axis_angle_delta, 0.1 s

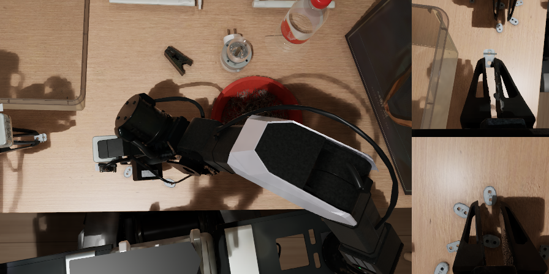R 218 54 36, 1 56 -83, 100 -5 -2, 19. L 250 179 167, 2 -72 -69, -100 -1 -1, 8. Camera 149 -19 850, 10 -9 -99, -14 -99 8

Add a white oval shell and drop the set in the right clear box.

right position: 0.1 -0.1 -0.7; rotation: 0.48 -0.17 0.86 3.0; gripper: 2.0
left position: 0.3 0.7 0.3; rotation: 0.17 0.77 -0.61 0.8; gripper: 0.3
